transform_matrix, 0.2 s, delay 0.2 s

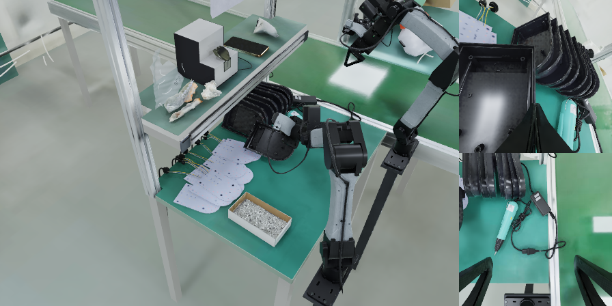R 281 -352 302, 46 3 -89, 1 -100 -2, 98. L 393 -59 104, 82 -32 -48, 5 -79 61, 2. Camera -85 952 1059, 41 -59 -70, -82 -58 0
right matrix: 0.888 0.013 0.460 0.281 0.001 -1.000 0.026 -0.352 0.460 -0.023 -0.888 0.302; gripper: 0.098
left matrix: 0.577 0.048 0.816 0.393 0.519 -0.793 -0.320 -0.059 0.631 0.608 -0.482 0.104; gripper: 0.002

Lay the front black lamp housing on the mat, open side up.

left matrix: 0.514 0.054 0.856 0.351 0.384 -0.907 -0.174 -0.054 0.767 0.418 -0.486 0.119; gripper: 0.000
